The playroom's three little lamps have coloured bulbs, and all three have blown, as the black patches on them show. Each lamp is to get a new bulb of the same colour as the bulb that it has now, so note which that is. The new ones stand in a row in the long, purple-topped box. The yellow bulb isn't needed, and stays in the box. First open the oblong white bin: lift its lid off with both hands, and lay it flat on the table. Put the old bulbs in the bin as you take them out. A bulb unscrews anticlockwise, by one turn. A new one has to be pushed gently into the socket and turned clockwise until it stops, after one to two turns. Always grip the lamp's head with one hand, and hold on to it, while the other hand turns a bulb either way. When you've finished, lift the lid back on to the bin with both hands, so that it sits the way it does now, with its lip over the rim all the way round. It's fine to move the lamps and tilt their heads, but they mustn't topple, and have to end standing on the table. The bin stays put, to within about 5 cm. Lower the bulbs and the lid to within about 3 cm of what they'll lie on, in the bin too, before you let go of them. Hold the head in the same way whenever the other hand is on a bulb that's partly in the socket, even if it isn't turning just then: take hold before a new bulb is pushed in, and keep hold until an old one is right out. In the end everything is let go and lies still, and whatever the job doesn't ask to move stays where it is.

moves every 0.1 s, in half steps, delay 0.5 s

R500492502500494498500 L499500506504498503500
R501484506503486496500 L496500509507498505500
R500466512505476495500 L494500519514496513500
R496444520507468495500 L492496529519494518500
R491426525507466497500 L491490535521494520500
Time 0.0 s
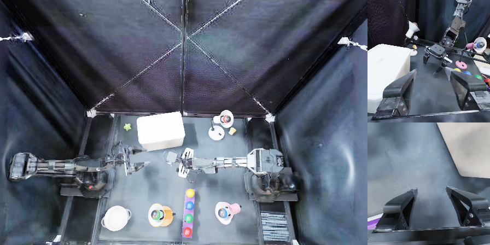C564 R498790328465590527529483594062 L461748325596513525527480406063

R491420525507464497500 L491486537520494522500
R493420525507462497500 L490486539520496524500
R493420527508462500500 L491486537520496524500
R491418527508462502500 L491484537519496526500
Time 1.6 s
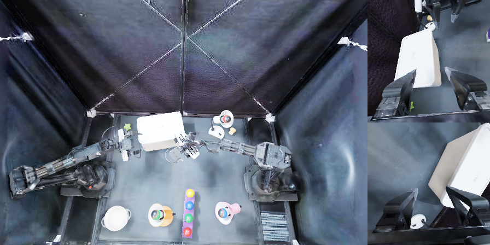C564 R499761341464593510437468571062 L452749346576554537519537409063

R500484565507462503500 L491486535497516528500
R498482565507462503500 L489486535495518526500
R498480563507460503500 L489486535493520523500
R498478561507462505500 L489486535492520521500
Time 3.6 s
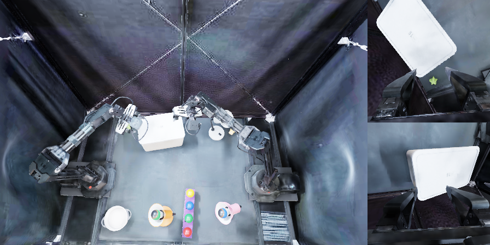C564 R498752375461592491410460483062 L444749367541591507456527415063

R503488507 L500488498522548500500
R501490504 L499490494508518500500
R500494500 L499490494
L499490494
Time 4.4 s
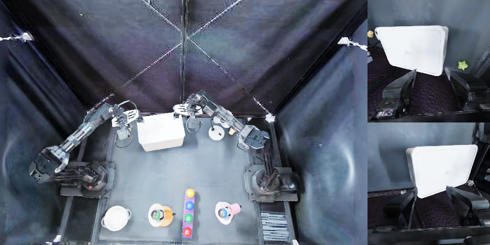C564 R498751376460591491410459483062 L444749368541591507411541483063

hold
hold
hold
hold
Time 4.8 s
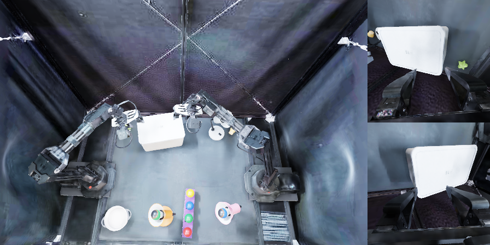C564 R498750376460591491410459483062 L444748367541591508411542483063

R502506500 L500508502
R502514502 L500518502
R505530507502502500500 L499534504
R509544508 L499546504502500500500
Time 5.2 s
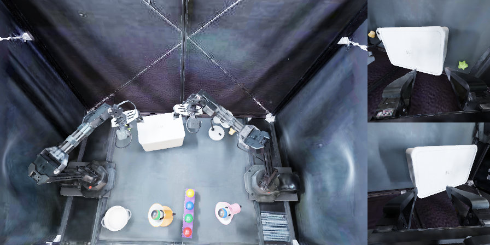C564 R498750376460591491410459483062 L444748367542591508411542483063

R507532507 L499536506
R507530505502502498500 L499536504
R506532501 L501536504
R504532501 L501534504
R504524499 L500528502
R504520499 L500524502
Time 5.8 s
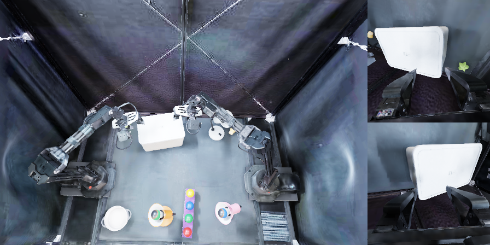C564 R498755377459591492411458483062 L444752367542590509411543484063

R505522497 L500522502
R503522496 L500524502
R503520496 L500524500
R503516496 L500522502
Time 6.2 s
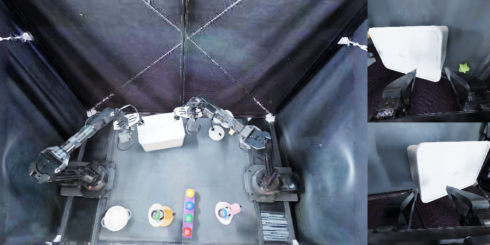C564 R499760378459591493411459483062 L444757368542590509411543484063

R503516496 L500518502
R503510496 L500514502
R503508494 L500510500
R503506494 L500508500
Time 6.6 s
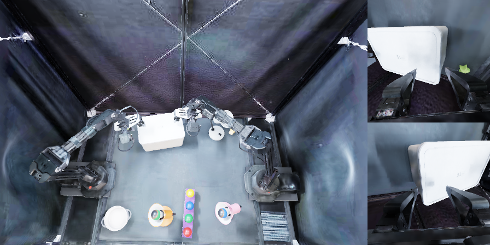C564 R499763378459591494410459483062 L444760368542590509411543484063

R503506494 L500506500
R503504496 L500506500
R503504496 L498506502
R501502496 L500506500
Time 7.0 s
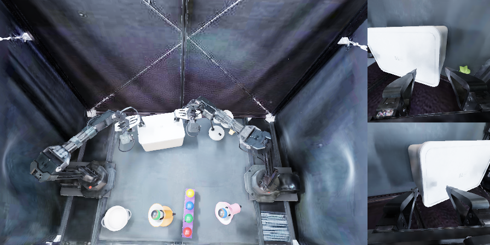C564 R499764378459591494410459483062 L444762368542590509411543484063

hold
hold
hold
hold
hold
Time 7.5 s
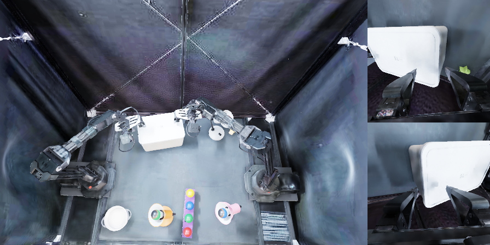C564 R499765378460591494410459483062 L444762368542590509411543484063

R492500498 L506500501
R486500497 L514500503
R478500496 L520500502
R473504493 L524496503
R474512489 L522494502
R476514487 L518494501
R480514488 L516492501
R482514488 L516490503
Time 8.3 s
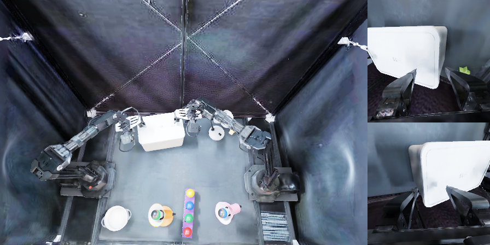C564 R499764378459591494410459483062 L445764368541591508411542483063

R482512488 L514490501
R482514486 L514490501
R482514486 L514490501
R482514486 L514490501
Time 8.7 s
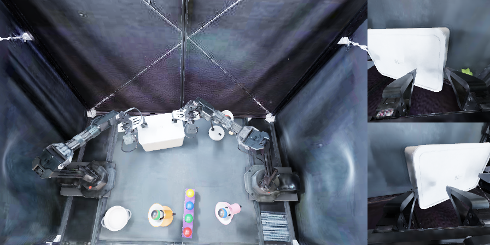C564 R496764376459591494410459483062 L447765368541591508410541483063

R482508486 L514486501
R482504488 L512480500
R482492486 L513472498
R483482484 L511464498
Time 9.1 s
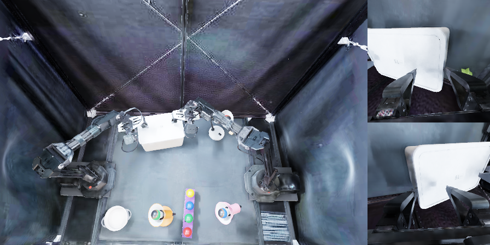C564 R496764377460591495410459484062 L447765368540591508410541483063

R483468484 L511454498
R483460484 L511446498
R481462484 L509450498
R481468484 L511454498
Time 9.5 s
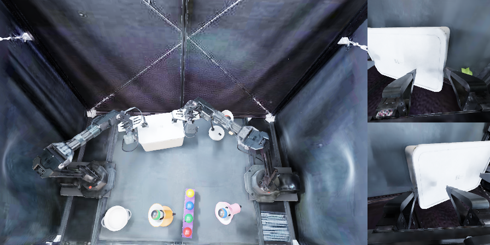C564 R496764377460592495410460484062 L448764368540591508410541483064

R481482484 L511468498
R481492484 L509476498
R481498484 L511482498
R481500484 L511484496
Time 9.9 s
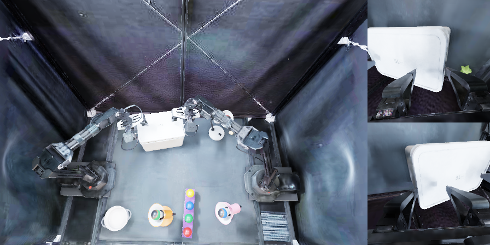C564 R496759377461592495409461484063 L448759368539592508410540482064

R481500484 L511484496
R483500484 L511484496
R483500484 L511488498
R483500484 L511488498
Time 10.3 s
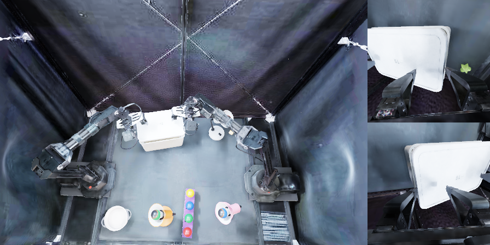C564 R496756377461592495409461484063 L448756368539592508410540483064

R483498484 L511488498
R483498484 L509490496
R483498484 L511490498
R483498484 L511490498
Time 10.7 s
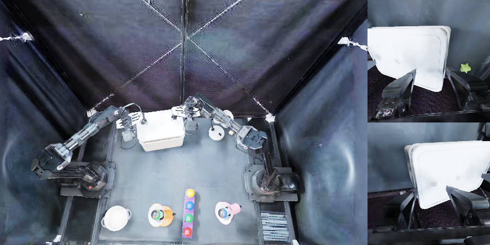C564 R496756377461592495409461484063 L448755368540592508410540483064

R483498484 L511490498
R483498484 L511490498
R483498484 L511490498
R483498484 L511490498
R487498475 L514490489
R490498466497498504500 L518490481
R498496447499500504500 L527490465501504496500
R504488427499500506500 L533494454501506496500
R504484415501500506500 L533498443501508496500
R503486409 L534502441500508498500
R502488407501498504500 L534502439498508498500
R502490405499498504500 L536502440498508498500
R502492405499498506500 L534500441500506498500
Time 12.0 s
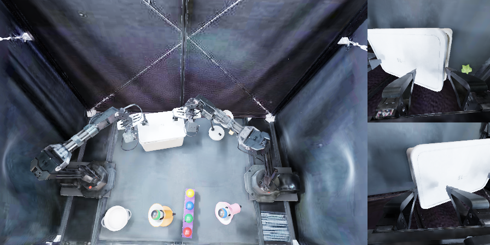C564 R498757375462592495409461487063 L450754365540591508410541483064

R502492405499498506500 L536500442501506496500
R502492405499498506500 L536500442501506496500
R504492407499498506500 L536498442501506496500
R504492407501498506500 L535498444501508496500
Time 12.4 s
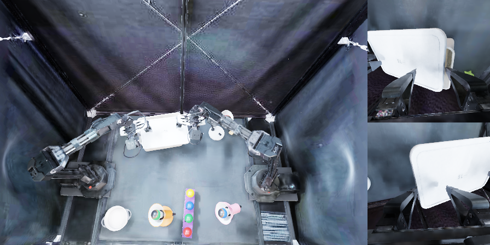C564 R503757365462592497408462490063 L455754356541591507410541486064

R503494409501498506500 L535500446503508496500
R503496409501498506500 L535500446503506496500
R503496411499498506500 L535500446503506496500
R504496415499498506500 L537498448501506494500
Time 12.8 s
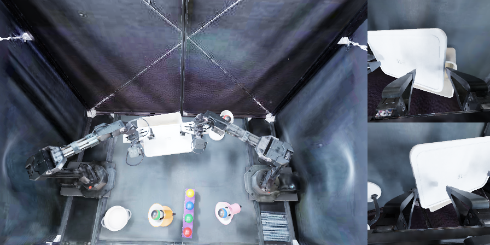C564 R508756354462592498408462493063 L460754346540591505409541488065

R506500418499498506500 L536500450501506494500
R505508422499500506500 L538506452503504496500
R504514425501500506500 L537512454503504494500
R504530440 L536524464503504494500
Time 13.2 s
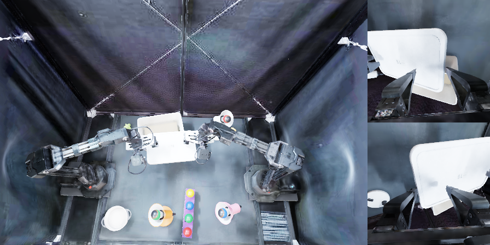C564 R513756342462592499408462495063 L464754336540592503409540491065

R497542451 L532536474503504494500
R492554468 L525548488503502494500
R488560477 L519556496502502492500
R484562487 L516560503502500492500
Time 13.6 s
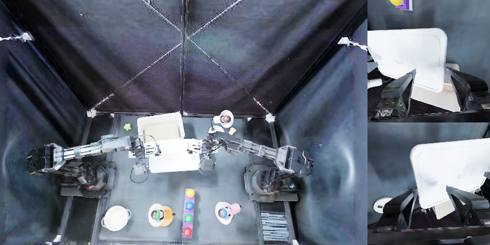C564 R517756330462592500408462497063 L468755326540592502408540494065

R482566490 L513560507502500492500
R481570492 L513560507503500494500
R481570494 L513560507503500494500
R483570495 L513560507503500493500
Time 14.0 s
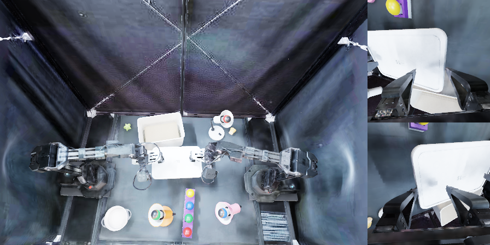C564 R520764323462592500408462496063 L471763320539592501408539496065

R483568495 L513560507503500493500
R483568495 L515558507502500492500
R483568495 L515556507502500492500
R485564495 L515554509503500493500
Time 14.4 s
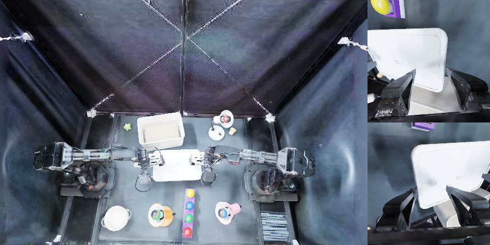C564 R520775323461592500408461497063 L471775320539592501408539496065

R484556497 L514544511503500493500
R484540497 L515530509503500493500
R486534497 L515522509503500493500
R486530497 L515518509502500492500
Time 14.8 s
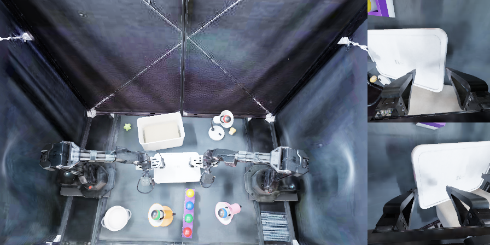C564 R520787322461592500408461497063 L471787320539592501408539495065

R484526497 L515514509502502490500
R486518499 L515508509504500491500
R488514500 L514504511503498493500
R486514499 L514504511503500493500
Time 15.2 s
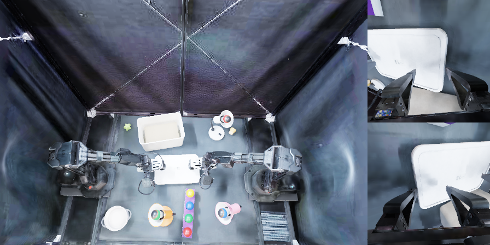C564 R520796322461592500408461497063 L471796320539592501408539495065

R485516501 L514504511503500493500
R488512500 L514500511503500493500
R486510499 L514498511503500493500
R490516500 L514500511504500491500
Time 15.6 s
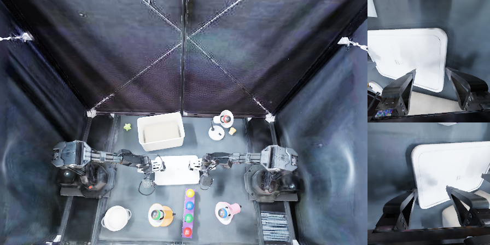C564 R520800322461592499408461497063 L471800320539592500408539496065

R488514500 L514500511504500491500
R490514500 L516498511503500493500
R487514502 L516498511503498493500
R487512502 L514498511503498493500
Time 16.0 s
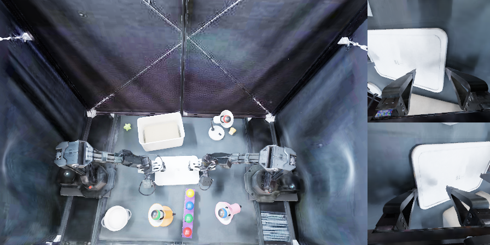C564 R520802322461592499408461497063 L471802320538592501408538496065

R488512500 L516498511503500493500
R488512500 L516498511503500493500
R488512500 L516498511503500493500
R488512500 L516498511503500493500
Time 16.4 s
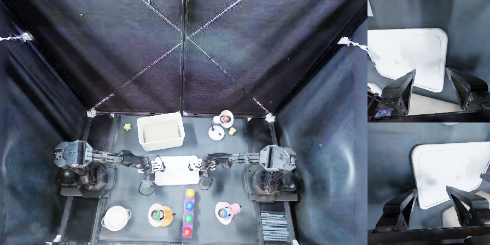C564 R520802322460592499408460497063 L471802320539592501408539496065

R488512500 L516498511503500493500
R488512500 L516498511503500493500
R488512500 L516498511503500493500
R488512500 L517498509503500493500
R488512500 L516498511503500493500
R490512500 L513498509503500493500
R492510500 L511498508503500493500
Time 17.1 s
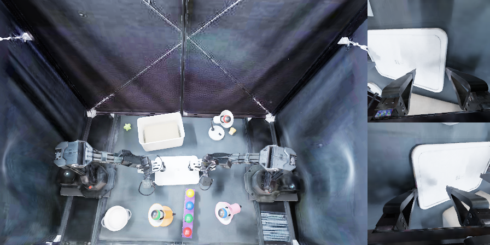C564 R520802322460592499408460497063 L471802320539592501408539496065

R496506501 L503496505503500493500
R500504500 L497496504503500494500
R504500501 L490488500
R510496500 L484478499
R516486501 L482458499
R520478504 L480446500504504499500
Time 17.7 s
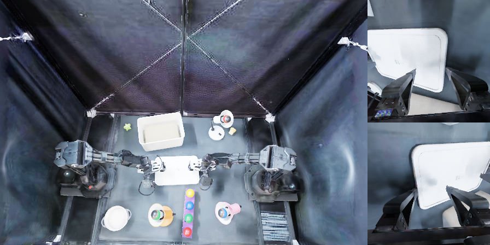C564 R520802322460592499408460497063 L471802320540592501408540496065

R522468502 L475446491508514500500
R520462502501498496500 L477450481512522500500
R515454499505490497500 L477458471518532501500
R507446497509484498500 L476466467522538502500
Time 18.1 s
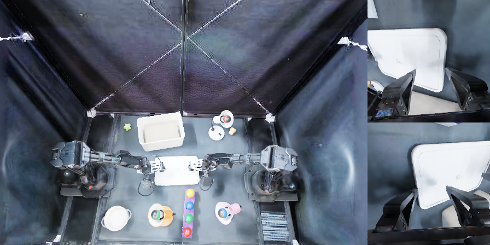C564 R520800322458591500409458496063 L470799319542591501409542496064

R500440492513476498500 L476468467522540500500
R496440487514470501500 L474470466522540500500
R494440487514468501500 L472472466524540501500
R492440486516470501500 L472476466524540503500
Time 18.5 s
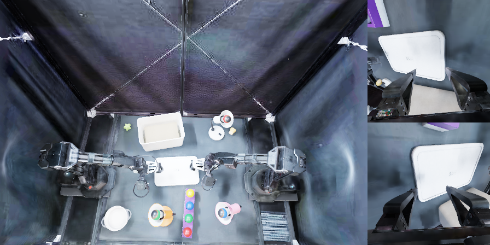C564 R522793321458591499410458494063 L468790315544590501410544506064

R492440486516470501500 L472476468524540503500
R491440486516468501500 L473476470524538503500
R490442488516468501500 L477474469524538503500
R491442486518470501500 L480472468526538501500
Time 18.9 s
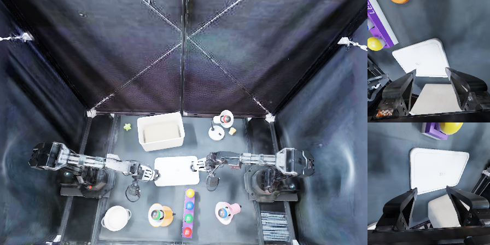C564 R521781318456590498412457478063 L466782307546589501416543533064

R487444481518470501500 L482468466527540499500
R486448479516470501500 L482468468524540501500
R484456477516472501500 L484466468524538501500
R484462477516474501500 L485466471525538499500
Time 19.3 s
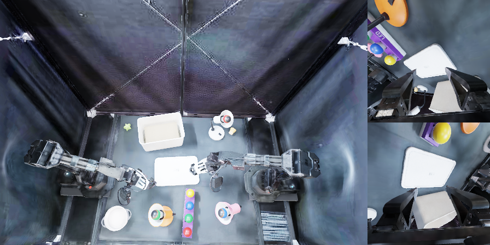C564 R519770314454589497420458457063 L462777299546589501427537558064

R483470472516476501500 L486466469527538499495
R481476472514476501500 L486466469527538499495
R477484469514476501500 L486468469527538499500
R476492469514478501500 L488466467527538499500
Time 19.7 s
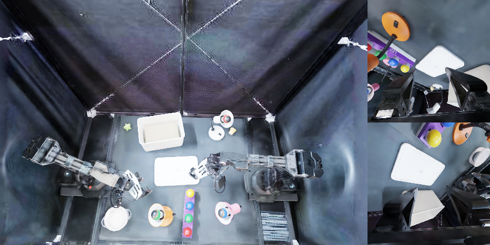C564 R517759309453588496431460439063 L458771292547588501444528578064

R476498467516478499500 L488466469527536499500
R474500466516478499500 L490466469527538499500
R474506464516478499500 L490466469527538499500
R472510466516478501500 L490466469529536499500
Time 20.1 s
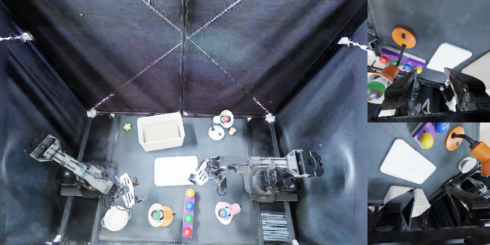C564 R514752302451587495443464426063 L455765284548588502465517592059

R472510466516478501500 L490466467529536499500
R470510466516478501500 L490468467529536499500
R472514466516478501500 L492468470529536497500
R470514464516478501500 L492468470529536497500
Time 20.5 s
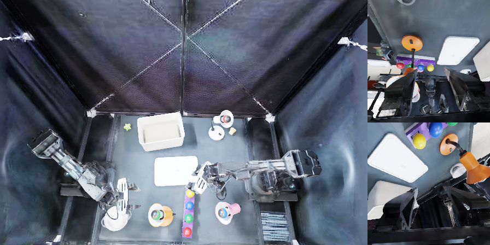C564 R510749294449586495455469416063 L452759276549587502489504599059

R470516464518478501500 L492468468529536497500
R470516464518478503500 L492468468529536499500
R470518466518478503500 L492468468529536499500
R470518466518478503500 L494466468529536497500
